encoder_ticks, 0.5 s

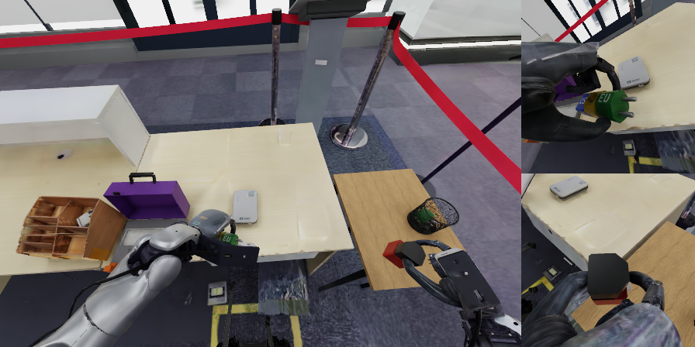R joints 23 -26 -7 -105 11 -9 2, 323 -374 153, 56 54 -63, 71 -71 3, 42, tips 73 93 130, 61 146 131, 38 110 68, 21 117 74, -1 120 70. L joints -28 5 -41 -81 -48 -40 14, 386 70 94, -15 -16 -98, -95 29 10, 42, tips 54 -93 137, 44 -152 138, 17 -116 74, -1 -125 83, -22 -128 77. Camera 227 -33 638, 58 1 -82, -3 -100 -3
2314,1753,1972,855,2171,1947,2070,42,73,93,130,61,146,131,38,110,68,21,117,74,-1,120,70,1734,2101,1586,1131,1506,1594,2213,42,54,-93,137,44,-152,138,17,-116,74,-1,-125,83,-22,-128,77

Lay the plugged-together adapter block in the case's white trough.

2298,1715,2024,787,2160,2016,2036,28,73,92,130,61,146,131,38,110,68,21,117,74,-1,120,70,1713,2114,1632,1124,1592,1529,2152,29,54,-93,137,44,-152,138,17,-116,74,-1,-125,83,-22,-128,77
